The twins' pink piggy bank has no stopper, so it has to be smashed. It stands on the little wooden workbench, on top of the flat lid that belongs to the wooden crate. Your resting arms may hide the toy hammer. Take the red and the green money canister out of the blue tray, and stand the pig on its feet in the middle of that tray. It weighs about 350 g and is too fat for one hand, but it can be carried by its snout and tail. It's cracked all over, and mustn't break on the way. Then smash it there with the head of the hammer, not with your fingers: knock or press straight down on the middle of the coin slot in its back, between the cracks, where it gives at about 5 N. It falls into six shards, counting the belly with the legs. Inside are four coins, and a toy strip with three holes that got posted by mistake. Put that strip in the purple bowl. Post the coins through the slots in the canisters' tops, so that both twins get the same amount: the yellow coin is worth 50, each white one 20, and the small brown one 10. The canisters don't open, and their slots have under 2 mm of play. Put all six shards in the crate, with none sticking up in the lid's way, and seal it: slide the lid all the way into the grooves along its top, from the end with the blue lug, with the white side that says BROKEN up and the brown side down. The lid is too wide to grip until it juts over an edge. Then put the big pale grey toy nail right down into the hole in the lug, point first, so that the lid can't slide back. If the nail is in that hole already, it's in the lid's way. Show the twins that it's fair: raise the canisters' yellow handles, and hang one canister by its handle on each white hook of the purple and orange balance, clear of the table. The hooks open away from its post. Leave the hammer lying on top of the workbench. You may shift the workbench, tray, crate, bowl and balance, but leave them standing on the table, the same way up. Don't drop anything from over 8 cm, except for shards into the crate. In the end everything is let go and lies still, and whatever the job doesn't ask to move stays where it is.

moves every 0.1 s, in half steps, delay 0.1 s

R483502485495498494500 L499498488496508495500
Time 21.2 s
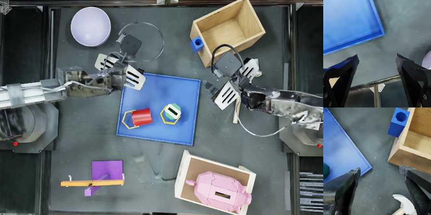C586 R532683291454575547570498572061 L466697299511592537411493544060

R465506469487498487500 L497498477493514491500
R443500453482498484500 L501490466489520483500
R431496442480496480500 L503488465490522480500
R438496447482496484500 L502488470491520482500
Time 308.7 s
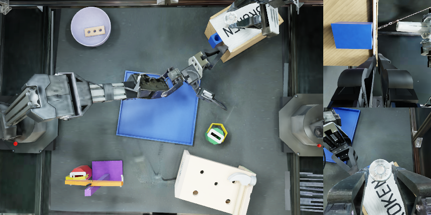C586 R541661323427568495495502600034 L541678314583499556497400502000

L509506518
L506506518
L503508513
L501508514
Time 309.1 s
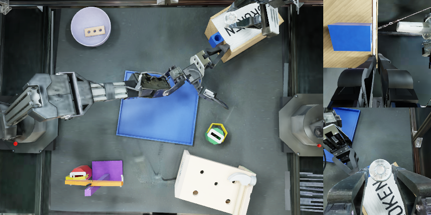C586 R541661323427568495495502600034 L542677315583499556497400503000

L501506514
L501506514
L501506514
L500506513
L498506514
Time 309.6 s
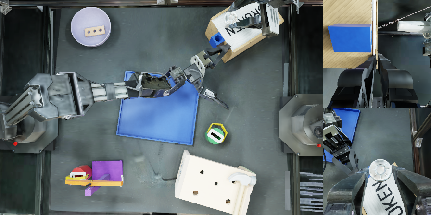C586 R541661323427568495495502600034 L543677314583499555497400502000

L497508512
L497508512
L497506512
L497506512
L497506515
L496508514
L495506517
L497506512
L480502503
L463498491
L441492477
L430480463
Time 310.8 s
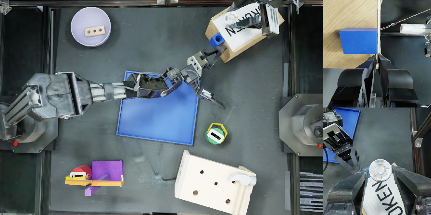C586 R541661323427568495495502600034 L539679315583500556499400502000

L449478464
L446480464
L433484466
L435478470
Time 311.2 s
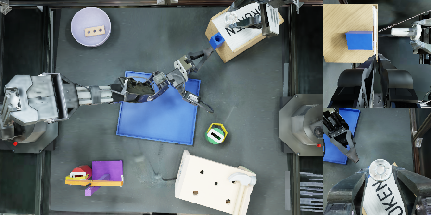C586 R541661323427568495495502600034 L528677311582500558498400502000

R496498495 L433476476
R495498491503502500490 L425478480
R493496485 L422476485
R490500477 L420478489
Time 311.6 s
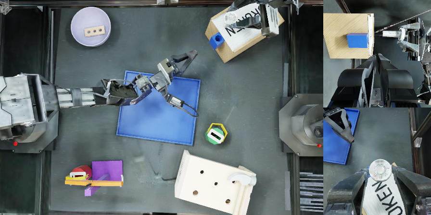C586 R540661322427568496496501600034 L516673308582499557498400502000

R487506474 L415478496
R486508473 L418480496
R488512479 L418482496
R491514482 L415484496
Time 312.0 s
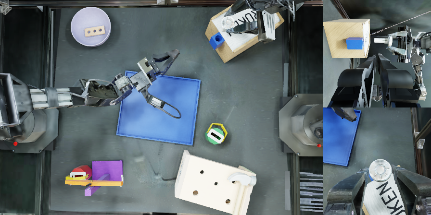C586 R539662319427568497496500600034 L503668308582498557497400501000

R494516487 L418484496
R496518488 L416486497
R497520492 L415488496
R498522494 L418490493
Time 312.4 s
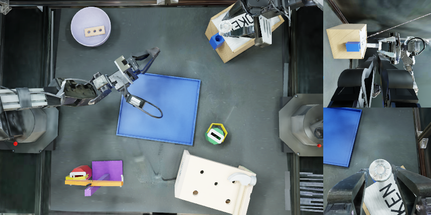C586 R538665318427568497496500600034 L489662308582498557496400501000

R498520494 L418492493
R498520494 L417494494
R497516492 L421496496
R498514491 L448506495
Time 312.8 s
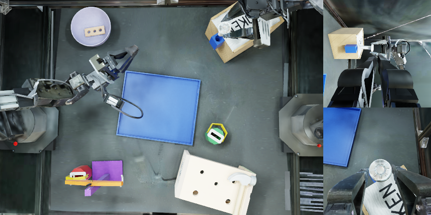C586 R538667318427568498497500600034 L475657307582496557495400501000

R499512493 L458510495499502506500
R498510494 L459514494498502507500
R498508494 L458512498498500507500
R498508494 L462514497497500505500
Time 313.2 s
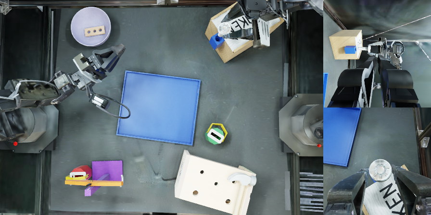C586 R538668318427568498496500600034 L468655307582496557495400500000

R498508494 L473516495497500505500
R499506496 L479520496497500505500
R499504496 L482520496495500507500
L481520495495502507500
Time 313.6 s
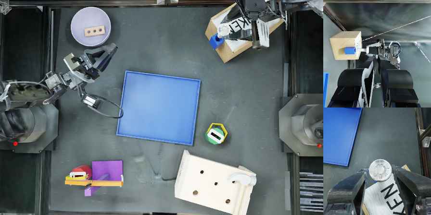C586 R538668317427568497496501600034 L463653307582495557495400499000

L480520498495500507500
L486522498497500505500
L489522499497502505500
L490522500497502505500
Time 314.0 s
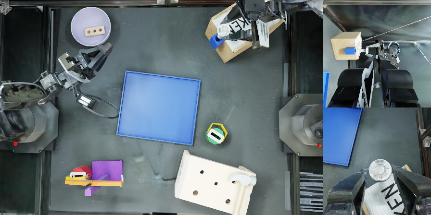C586 R538669317427568497496501600034 L460652307582496557495400499000

L491522502495500507500
L496524498495500507500
L498526497495500507500
L500526497495500507500
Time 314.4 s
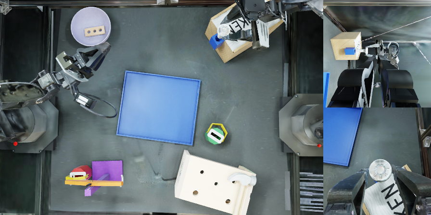C586 R538669317427568497496501600034 L459652308582496557495400499000

L500526497495500507500
L499522498
L502514496
L502506496
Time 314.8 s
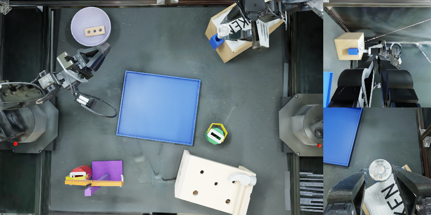C586 R538669317427568497496501600034 L459654308582498557497400501000

L502504496
hold
hold
hold
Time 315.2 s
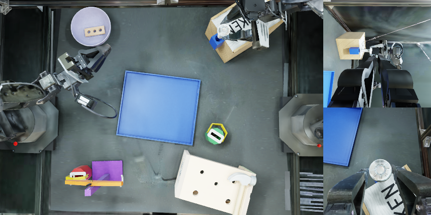C586 R538669317427568497496501600034 L459655307582499557498400502000

hold
R497502500
R497502500
R497506500
R496510498
R498514497
R499514498
R499516498
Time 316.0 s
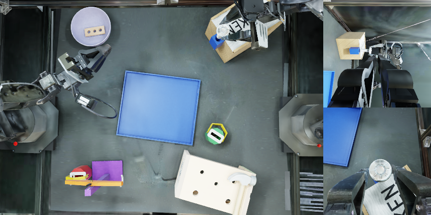C586 R537670317427568497496500600034 L459655307582499557498400501000

R499514498
R499516498
R499518498
R499518498
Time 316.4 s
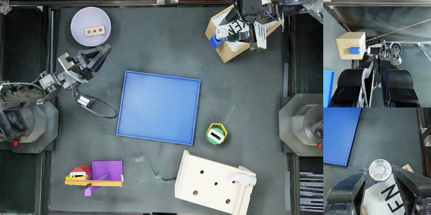C586 R537672317427568497496500600034 L459655307582499557498400502000

R500500500
R500500500500500500490
hold
hold
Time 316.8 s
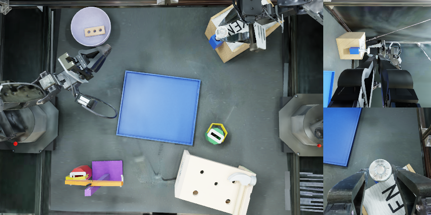C586 R537672317426568497496500600034 L459655307582499557498400502000

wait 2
R501502502
R500504500
R502508499
R503514500
R502518499
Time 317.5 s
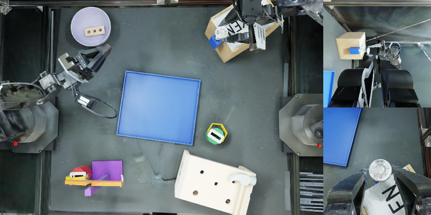C586 R537673317426567497496500600034 L459655307582499557498400501000

R500518500
R500514500
R500514500
R500516500
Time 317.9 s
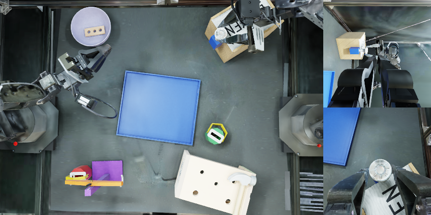C586 R537675317426567497496500600034 L459655307582499557498400501000

R503514500
R500514500
R500516500
R502516499
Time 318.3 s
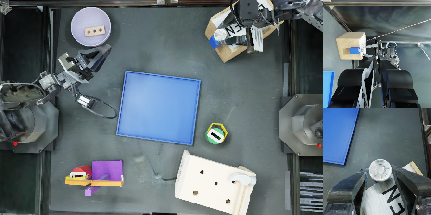C586 R537678317426567497496500600034 L459655307582499557498400501000

R502516499
R501516502
R501514502
R502514499
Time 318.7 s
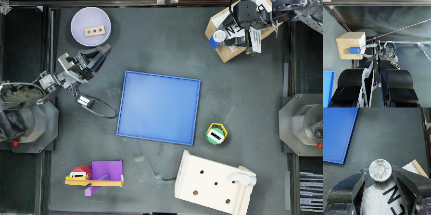C586 R537680317426567497496500600034 L459655307582499557498400501000

R502514499
R502510499
R502506499
R500500500
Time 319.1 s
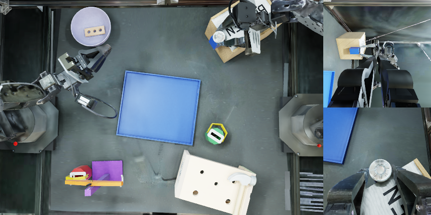C586 R537681317426567497496500600034 L459655307582499557498400501000

hold
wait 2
R500500500500500500517
R500500500500500500517
R498498501501500502512
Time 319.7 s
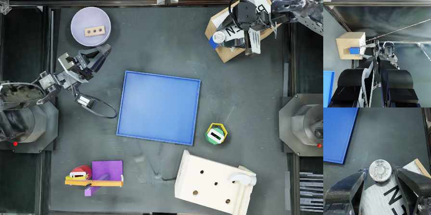C586 R537681317426567497496501600038 L459655307582499557498400501000

hold
hold
hold
hold
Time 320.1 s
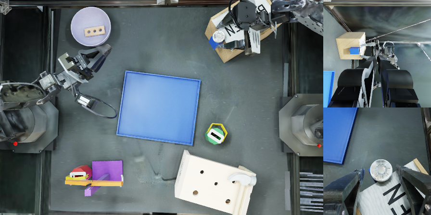C586 R537681317426567497496500600049 L459655307582499557498400501000

R504478502501500502500
R511458504503500500500
R519438492504494505500
R528424483503488508500
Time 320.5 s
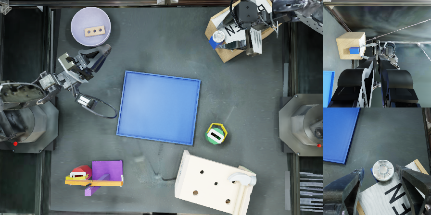C586 R538679316426567496495501600049 L459655307582499557498400501000

R527448456497480510492
R522474437494472512492
R515492448495478509495
R513496442493476511493
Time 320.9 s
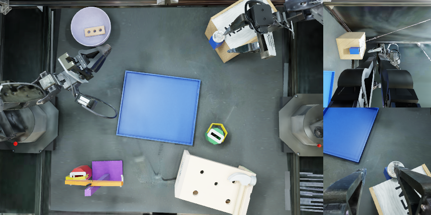C586 R541672309424563485481501598043 L459655307582499557498400501000

R514496430491472515493
R512496447493480511500
R514496446492480509493
R514496433491474512494
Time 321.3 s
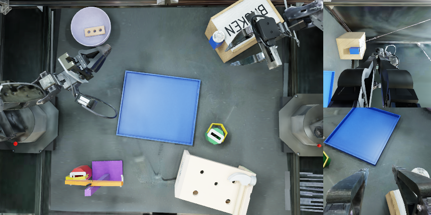C586 R543672298423557470466504594035 L459655307582499557498400501000

R510496449493480511500
R511498443490478510493
R511502430490472513493
R514510415488466514490
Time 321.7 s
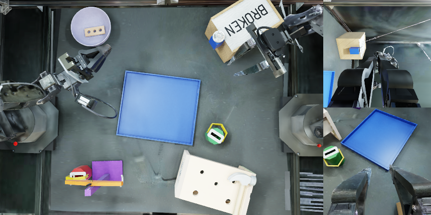C586 R545671289425551458453504588026 L459655307582499557498400501000

R513516410487464513493
R510512436488476507500
R510524441488476507493
R510540436489474509494
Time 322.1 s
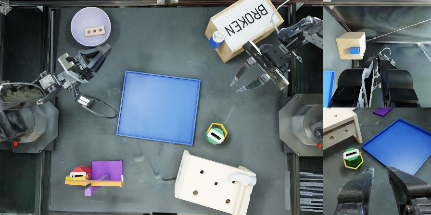C586 R547673278430544443439504579018 L459655307582499557498400501000

R510540439491476507500
R509550444492480506500
R510562454492484506500
R509570457491486505500
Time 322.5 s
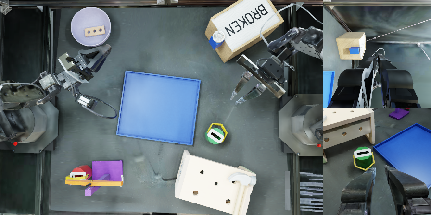C586 R548681268437537432427502569013 L459655307582499557498400501000

R507574464491488502500
R507578467493488501500
R508574468493490501500
R509548475494494499500
